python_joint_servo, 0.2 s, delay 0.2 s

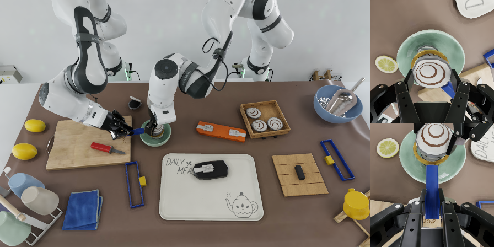R joints 23 6 -21 -126 46 117 -125, 502 -244 91, -12 61 -79, 98 20 0, 20. L joints -62 34 16 -81 -22 117 -98, 485 -145 90, -8 -20 -98, 89 -46 2, 66. Camera 1044 -44 891, -58 3 -81, 3 100 1
right.servo_j([0.403, 0.108, -0.373, -2.197, 0.808, 2.043, -2.190])
right.gripper.move(0.020)
left.servo_j([-1.082, 0.596, 0.277, -1.411, -0.391, 2.049, -1.711])
left.gripper.move(0.066)

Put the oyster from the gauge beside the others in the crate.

right.gripper.move(0.000)
left.servo_j([-1.072, 0.376, 0.292, -1.696, -0.346, 2.083, -1.623])
left.gripper.move(0.025)
